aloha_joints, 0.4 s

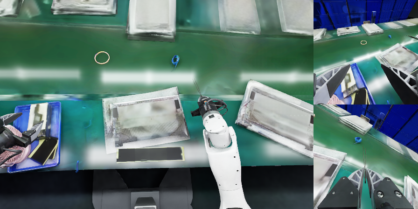R joints -92 -65 89 -112 -7 49 15, 507 -274 116, 83 0 -56, 25 -90 36, 4. L joints 130 -42 -152 -121 -38 53 -49, 352 404 281, 74 -30 -60, -38 -93 0, 80. Camera 150 3 933, 37 -6 -93, -2 -100 6
[2.271, -0.728, -2.645, -2.110, -0.656, 0.926, -0.860, 1.00, -1.612, -1.140, 1.552, -1.954, -0.121, 0.855, 0.267, 0.05]

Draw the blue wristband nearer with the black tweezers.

[2.271, -0.728, -2.645, -2.110, -0.656, 0.926, -0.860, 1.00, -1.274, -1.184, 1.361, -1.552, -0.348, 0.633, 0.383, 0.00]
